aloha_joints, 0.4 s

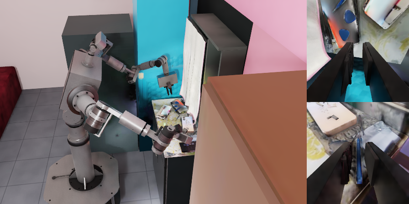R joints -14 48 17 -81 32 25 44, 554 -123 18, 56 53 -64, 68 -73 0, 19. L joints 14 77 -72 -78 -25 113 43, 515 307 100, 17 1 -98, -98 -9 -17, 14. Camera 138 -1490 1265, 11 82 -56, 99 -14 0
[0.237, 1.349, -1.260, -1.368, -0.441, 1.972, 0.751, 0.19, -0.249, 0.846, 0.302, -1.409, 0.564, 0.441, 0.775, 0.27]

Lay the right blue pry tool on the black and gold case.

[0.237, 1.349, -1.260, -1.368, -0.441, 1.972, 0.751, 0.20, -0.234, 0.832, 0.303, -1.439, 0.574, 0.470, 0.781, 0.00]
